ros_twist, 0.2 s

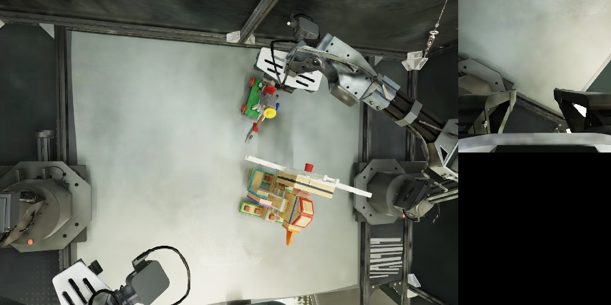R 297 -62 85, -1 0 -100, 29 96 -1, 22. L -110 303 198, -5 -2 -100, -85 -52 5, 50. Camera 144 198 711, -3 -24 -97, 1 -97 24

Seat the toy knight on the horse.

right_twist: {linear: {x: 0.005, y: -0.001, z: 0.000}, angular: {x: 0.00, y: 0.00, z: 0.00}}
right_gripper: {position: 0.000}
left_twist: {linear: {x: 0.000, y: 0.000, z: 0.000}, angular: {x: 0.00, y: 0.00, z: 0.00}}
left_gripper: {position: 0.050}
